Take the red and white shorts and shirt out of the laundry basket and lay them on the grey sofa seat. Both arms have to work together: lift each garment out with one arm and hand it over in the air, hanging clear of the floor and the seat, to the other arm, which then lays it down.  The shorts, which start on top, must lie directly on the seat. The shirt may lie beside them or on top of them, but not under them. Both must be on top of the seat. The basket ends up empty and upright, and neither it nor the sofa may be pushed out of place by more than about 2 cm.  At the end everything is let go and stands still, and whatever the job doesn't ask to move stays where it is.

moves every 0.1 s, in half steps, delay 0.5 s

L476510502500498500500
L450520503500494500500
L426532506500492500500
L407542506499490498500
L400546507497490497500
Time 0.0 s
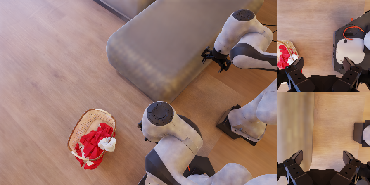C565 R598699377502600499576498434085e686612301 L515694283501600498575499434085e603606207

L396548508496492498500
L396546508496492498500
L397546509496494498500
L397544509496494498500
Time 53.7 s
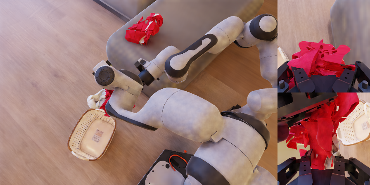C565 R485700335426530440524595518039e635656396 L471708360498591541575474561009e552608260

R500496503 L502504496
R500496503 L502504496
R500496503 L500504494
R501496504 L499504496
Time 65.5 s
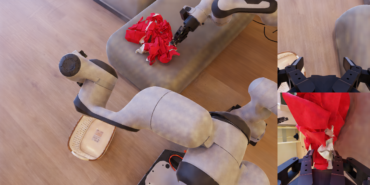C565 R549696412434551445536586536033e693646386 L449686357498591541575474561085e545611260

R493504504504500507540
R496506501502500506531
R496504498501500504522
R497504500501500502514
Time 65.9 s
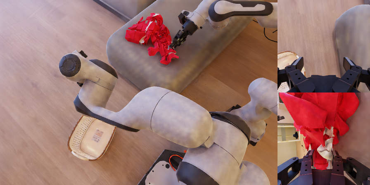C565 R549701411434551444536586536037e693648388 L450687356499591541575474561085e545610260

R500502500500500500505
hold
hold
hold
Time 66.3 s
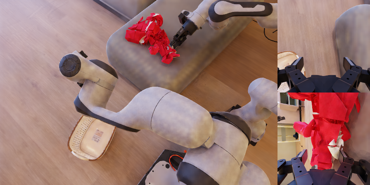C565 R548701411433550445534586538070e693649388 L450687356499591541575474561085e546610260

hold
hold
hold
hold
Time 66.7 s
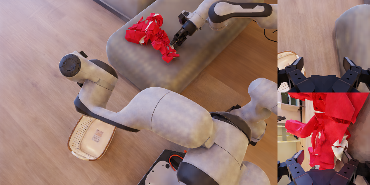C565 R548701411432549445533587538080e693650389 L450687356499591541575474561085e546610260

R520484517502500499505
R540468534502500499505
R543466534
R558454540
R566444540
R573438542
R559448531e526494481
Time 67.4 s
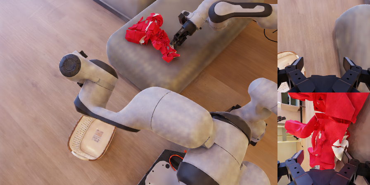C565 R548701413432549446533587538085e694650388 L450687356499591541575474561085e546610260

R557444530e521494482
R553444525
R551442525
R549444524
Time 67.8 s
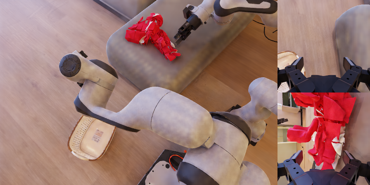C565 R554696419431549446533587538085e696649387 L450686356498591541575474561085e546610260

R540456516
R535462510496498495500
R531466505495498497500
R527468503495498497500
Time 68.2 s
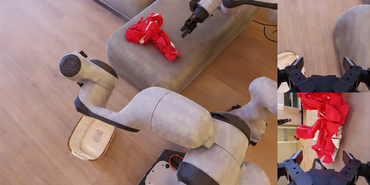C565 R562688425431550447532586539085e700648384 L450687356498591541575474561085e546610260

R527468503495498497500
R525468502
R524468500
R526468499
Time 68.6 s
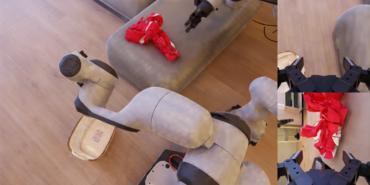C565 R566684429431550447532586539085e701648383 L450687356498591541575474561085e546610260

R526470499
R523474496
R518478493
R515480490
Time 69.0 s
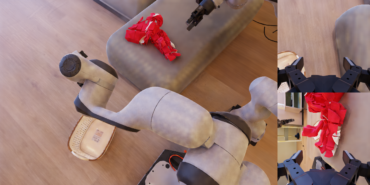C565 R568682431432550446532586539085e701648383 L450687356498591541575474561085e546610260

R514480488
R514482488
R512482490
R512484492
